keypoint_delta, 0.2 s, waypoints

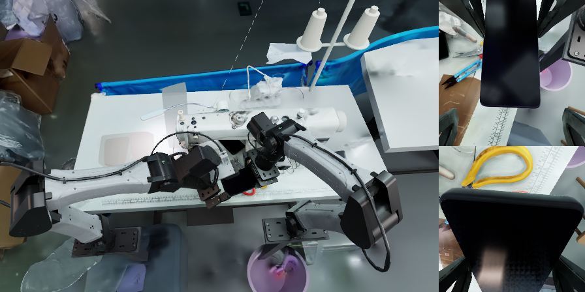R 111 736 318, -25 97 -6, 38 4 -92, 75. L 5 700 279, 55 80 22, 36 0 -93, 98. Camera 851, 0 86 50, 100 0 0

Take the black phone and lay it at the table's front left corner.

R502497499505500486491500518 L500500500501499502499500501
